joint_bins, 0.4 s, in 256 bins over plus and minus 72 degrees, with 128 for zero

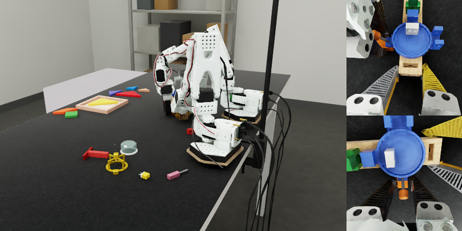R joints -15 24 7 65 115, 195 -61 18, -9 -2 -100, -58 81 4, 13. L joints 43 3 65 -22 -89, 137 -61 13, 46 -52 -72, -77 -63 -3, 25. Camera -224 738 340, 42 -84 -35, -89 -45 0

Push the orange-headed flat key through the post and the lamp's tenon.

130 123 137 125 130 0 128 128 128 128 128 33
